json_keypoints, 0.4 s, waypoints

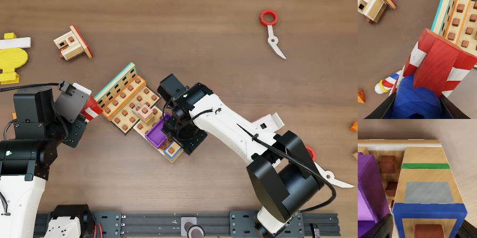R 217 -10 66, -20 18 -96, -67 -74 0, 54. L 259 249 201, 57 0 -82, -39 -88 -27, 36. Camera 32 -2 896, 29 -1 -96, 0 -100 1
{"right": {"points": [240.2, -31.8, 181.8, 241.6, 17.6, 66.3, 191.9, -37.1, 66.0]}, "left": {"points": [189.7, 248.7, 299.6, 247.7, 224.3, 193.6, 269.4, 273.8, 209.0]}}

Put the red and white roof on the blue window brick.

{"right": {"points": [243.4, -39.7, 208.3, 245.2, 10.1, 92.8, 194.5, -45.6, 92.6]}, "left": {"points": [186.6, 232.4, 299.9, 239.8, 217.2, 191.4, 256.1, 253.6, 202.2]}}
